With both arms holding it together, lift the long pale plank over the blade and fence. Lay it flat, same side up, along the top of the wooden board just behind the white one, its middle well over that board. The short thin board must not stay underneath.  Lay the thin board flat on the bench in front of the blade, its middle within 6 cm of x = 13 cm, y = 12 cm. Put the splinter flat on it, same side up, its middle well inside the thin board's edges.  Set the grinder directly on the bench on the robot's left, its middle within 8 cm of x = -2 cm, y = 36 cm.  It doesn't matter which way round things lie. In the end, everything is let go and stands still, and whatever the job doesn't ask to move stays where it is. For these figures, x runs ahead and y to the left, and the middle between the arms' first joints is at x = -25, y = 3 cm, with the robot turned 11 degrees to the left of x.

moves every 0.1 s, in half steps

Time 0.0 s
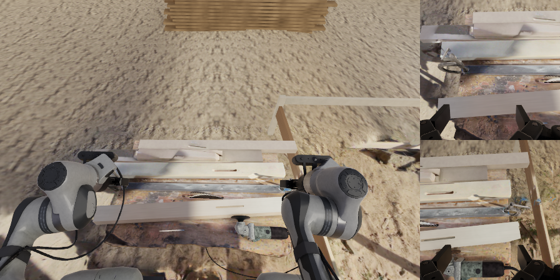C551 R582697350502589546600500495088e561650202 L405700354502590545600499497088e419650205

R494516504498488496500 L509510516498506502500
R488532509494474494500 L515520529496514504500
R487540513494472494500 L526534549494520504500
R491534512494474494500 L529536555494524504500
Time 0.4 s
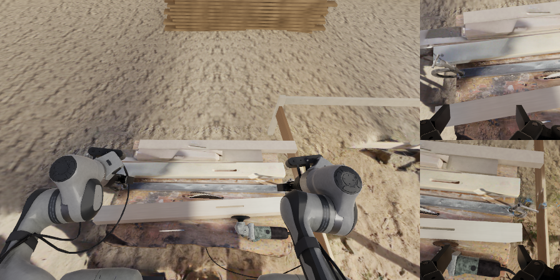C551 R580704351498591542599496513088e566647205 L409705360504591542599502486088e415643213

R492526508496478496500 L522530547496520504500
R494524508496480496500 L522528545496520504500
R492526508496478494500 L524530549496524506500
R490530508496478494500 L529536555494524504500
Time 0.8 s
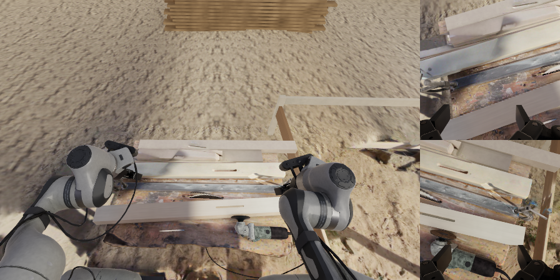C551 R578708352496592538596493527088e570644208 L414711369506592538596505471088e411634225

R491528510496478496500 L527538557494522504500
R492528510496476496500 L527534555494524506500
R492528510494476494500 L529534555494524506500
R492528510494478494500 L529536555494524504500
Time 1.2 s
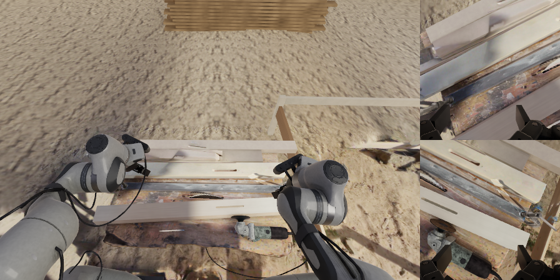C551 R576716354492594533588491546088e575640214 L421720381508594532588508453088e410626245

R492528510496478494500 L527536555494524504500
R491528510496478496500 L527534553494524504500
R492528508496478496500 L529534555494524504500
R492528510496478494500 L531534557494524504500
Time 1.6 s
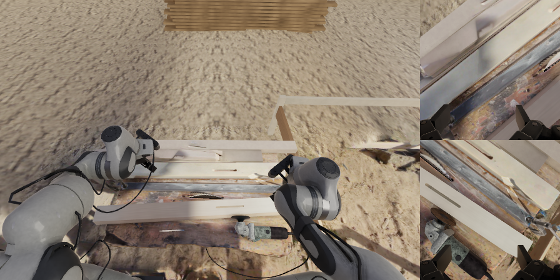C551 R574722355491596528579490561088e578636220 L426727392510596526577509437088e411624263

R492526510496478494500 L529536555494524504500
R491528510494478494500 L529536555494524506500
R492528510494476496500 L527536555494524506500
R493528512496476496500 L529536553494522504500
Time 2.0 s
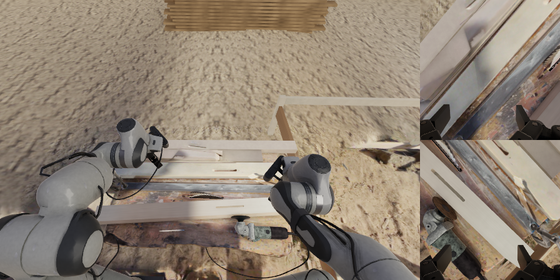C551 R572728357490597522566490574088e580632227 L432735403510597521564510424088e416625281

R492528510496478496500 L529536553494522504500
R492528508496478494500 L529534553494524504500
R492528510494478494500 L529534555494524504500
R492528510494478494500 L531536555494524504500
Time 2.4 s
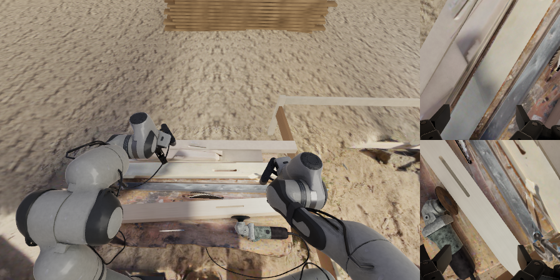C551 R570734358491598517554490584088e581630234 L437742413509598516551509414088e421628294

R494530510496478494500 L529536555494524506500
R494528510496478494500 L529536553492524506500
R494530508496478494500 L529534555492524506500
R494530508494476494500 L527536555494524504500
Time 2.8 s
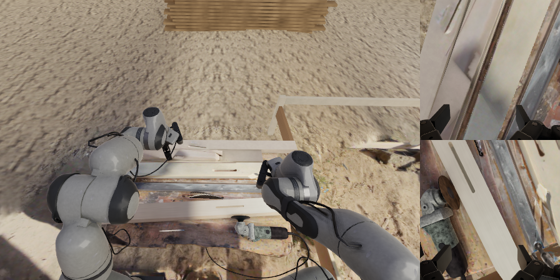C551 R568741359493599511536492593088e581627244 L444751425507599509532507405088e426637310

R494530508496478496500 L527536555494524504500
R496528508496478496500 L527536553494522506500
R496530506496476494500 L527536555494524506500
R496530506494478494500 L529536553494524506500
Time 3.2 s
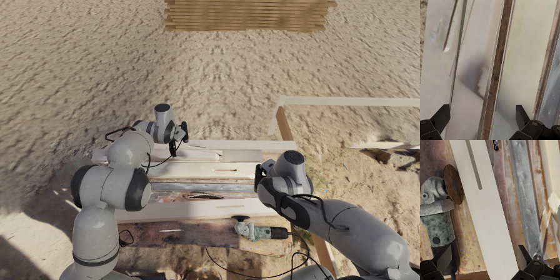C551 R567747360496600506518495598088e579625252 L450759436504600505514504401088e430648322

R496534508494476494500 L522542549492522506500
R496538508494472494500 L522546547492524506500
R496530506496480496500 L518536533494518504500
R498534508498486496500 L511536523498508502500
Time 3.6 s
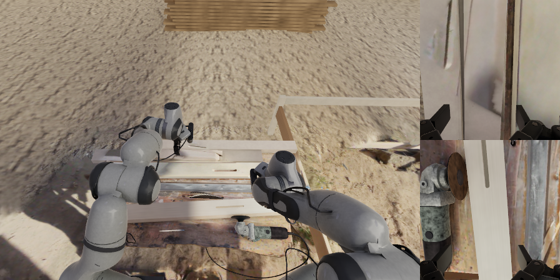C551 R566755361499600501501499600088e576624262 L454768444500600501500501400088e433661332

R498542506498484496500 L507536516498506500500
R496564506498490498500 L507542512
R496566506 L504538510
R498542504 L502518504
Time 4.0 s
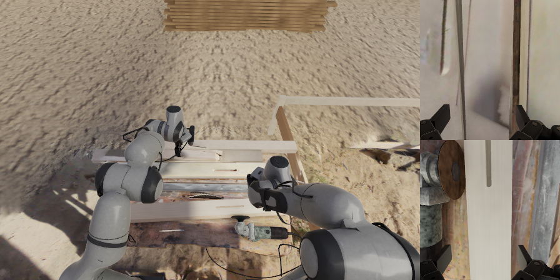C551 R566766362500600500496500600088e571624272 L455775446500600500498500400088e433666335

R500530502 L502512502
R498528500 L500516500
R500534502 L500518500
R498528502 L502510502
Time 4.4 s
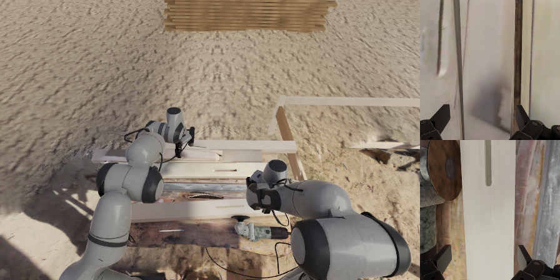C551 R566772361500600500496500600088e569625277 L455778446500600500498500400088e433667336

R498520502
R500516502
R500514502
R500514502
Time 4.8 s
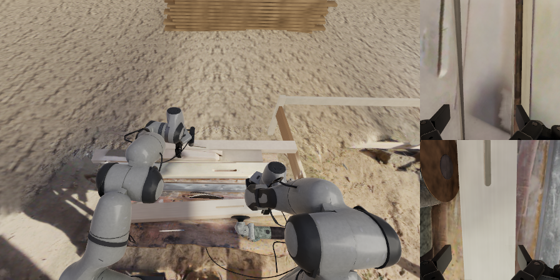C551 R566775362500600500496500600088e566626281 L455778446500600500498500400088e433667336

R500514502
R500516502
R498510502
hold
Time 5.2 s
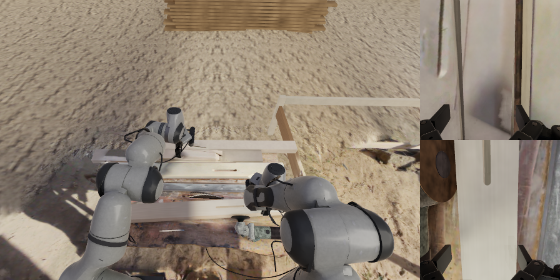C551 R566778362500600500496500600088e565626283 L455778446500600500497500400088e433667336

hold
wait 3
L494506494500500500492
L487514489500500500492
L492516490502500500494
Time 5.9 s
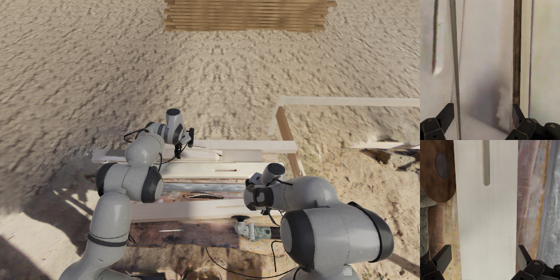C551 R566778362500600500496500600088e565626283 L454780445500600500498500400080e433667336

L498512496
L502508500
L500512500
L500512500
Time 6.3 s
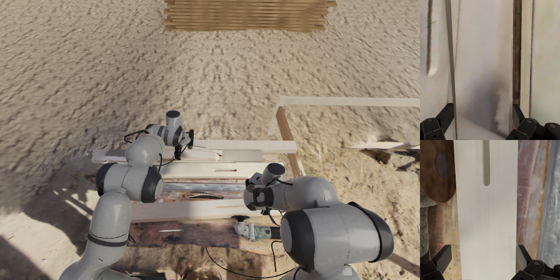C551 R566778362500600500496500600088e565626283 L454782445500600500497500400080e433667336

L500508502
L500502502
L500504500
L500504500500500500460
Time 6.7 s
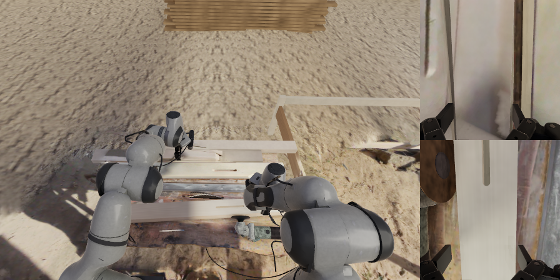C551 R566778362500600500496500600088e565626283 L454783445500600500497500400079e433668336

L500502500500500500460
L500502498500500500460
L500504498500500500460
L500496498500500500460
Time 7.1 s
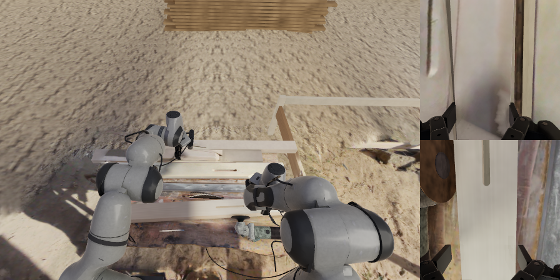C551 R566778362500600500496500600088e565626283 L454783445500600500497500400070e433668336

L500488498500500500460
L500468496
L500450498
L500460498
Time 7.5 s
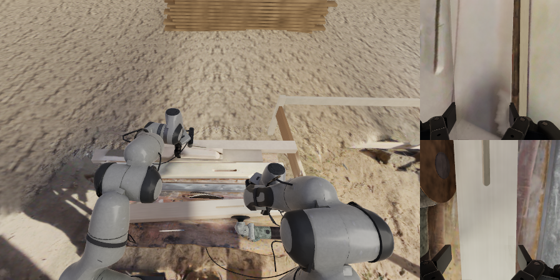C551 R566778362500600500496500600088e565626283 L454777445500600500497500400070e432666335

L500486498
L500506500
hold
L500492502
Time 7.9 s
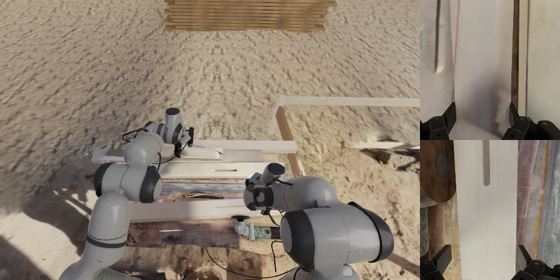C551 R566778362500600500496500600088e565626283 L454777445500600500497500400070e432665335

L500494500
hold
hold
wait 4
L501500480
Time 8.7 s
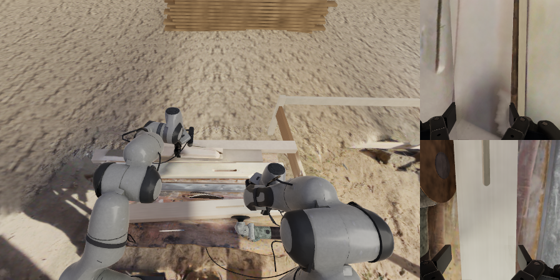C551 R566778362500600500496500600088e565626283 L454776445500600500497500400070e432664334

L502500460
L505498438500498500490
L507496430
L503500448
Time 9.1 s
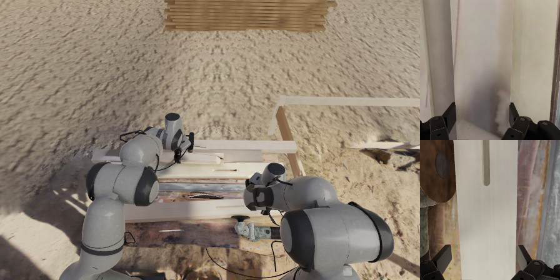C551 R566778362500600500496500600088e565626283 L455776434500600500498500400070e432656329

L504500452
L504500454500498500490
L504498462
L503498470
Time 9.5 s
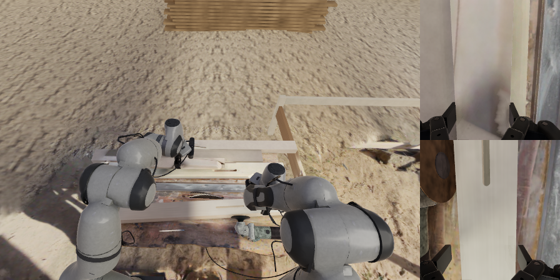C551 R566778362500600500496500600088e565626283 L456776425500600500499500400070e432650324

L499502474
L501502476
L503500478
L503502482
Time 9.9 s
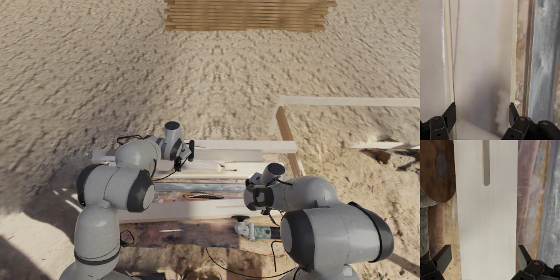C551 R566778362500600500496500600088e565626283 L456777420500600500499500400070e432648321

L501504484
L501506488
L500506490
L500506492
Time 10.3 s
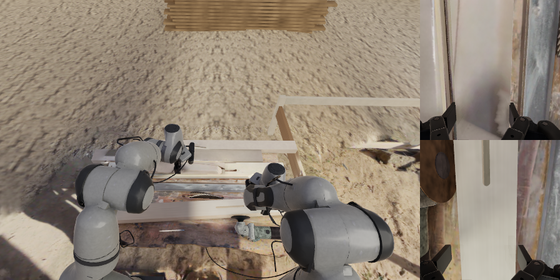C551 R566778362500600500496500600088e565626283 L456779418500600500499500400070e432647321

L502506496
L502506498
L502508498
L500510500
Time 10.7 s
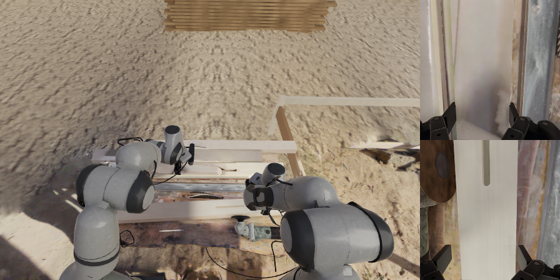C551 R566778362500600500496500600088e565626283 L456780417500600500499500400070e432647321

L500506500
hold
L500504500500498500514
L500504500500498500513
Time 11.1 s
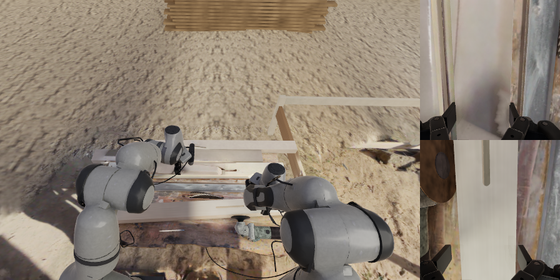C551 R566778362500600500496500600088e565626283 L456780417500600500500500400073e432647321

L500504500500500500513
L500502500500500500507
hold
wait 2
L498484496500500500505
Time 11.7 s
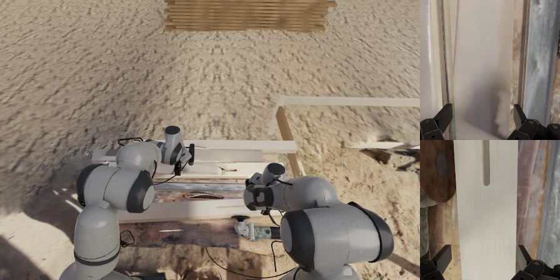C551 R566778362500600500496500600088e565626283 L456780417500600500500500400084e432647320

L498468494500500500505
L485462477
L474468463
L463486448
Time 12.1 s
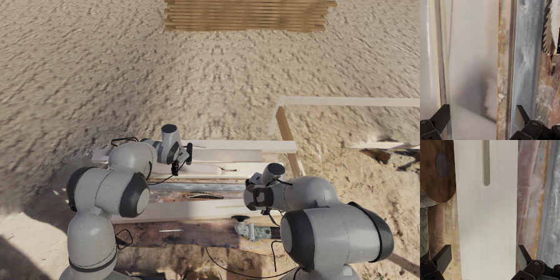C551 R566778362500600500496500600088e565626283 L453773412500600500500500400089e430642315

L461492444
L465498450500498500500
L465498450
L463500446
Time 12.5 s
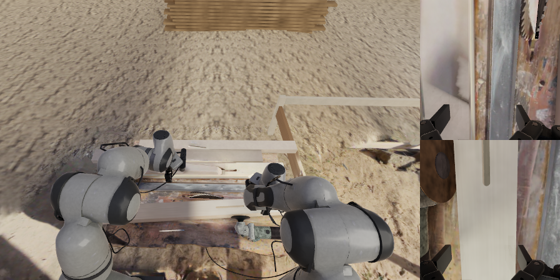C551 R566778362500600500496500600088e565626283 L445773401500600500501500400089e426636308

L459500438
L457498440502498500500
L459498442
L459500442
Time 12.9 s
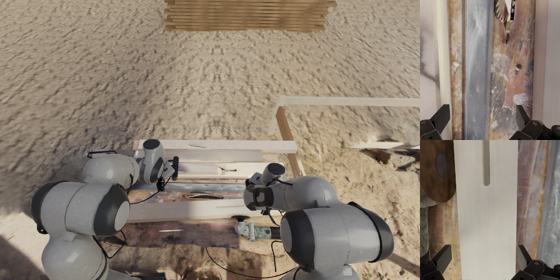C551 R566778362500600500496500600088e565626283 L437773389500600500502500400089e422631299

L459500440
L459498442500498500500
L459498442
L459498442
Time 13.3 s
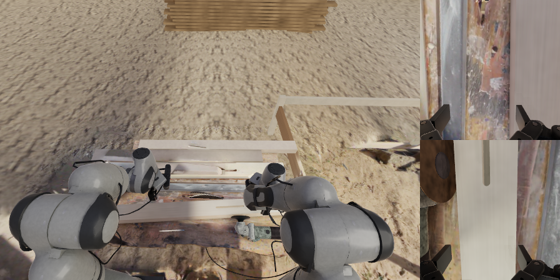C551 R566778362500600500496500600088e565626283 L428773376500600499503499400089e419627290

L459500440
L463500446502498500500
L463500448
L466500452
